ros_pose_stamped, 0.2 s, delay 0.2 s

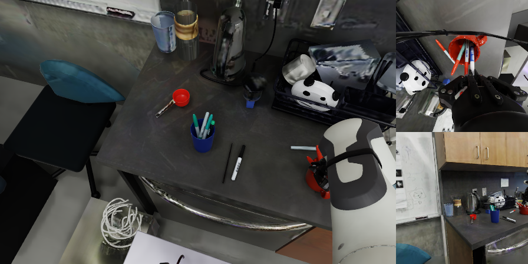R 396 -210 120, 27 35 -89, -94 29 -17, 11. Camera 14 -17 836, 47 17 -86, 31 -95 -2
pose: {position: {x: 0.3962, y: -0.2104, z: 0.1199}, orientation: {x: -0.592, y: 0.772, z: 0.059, w: 0.222}}
gripper: {position: 0.0112}

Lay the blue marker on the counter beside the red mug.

pose: {position: {x: 0.3959, y: -0.2037, z: 0.1354}, orientation: {x: -0.591, y: 0.773, z: 0.063, w: 0.220}}
gripper: {position: 0.0001}
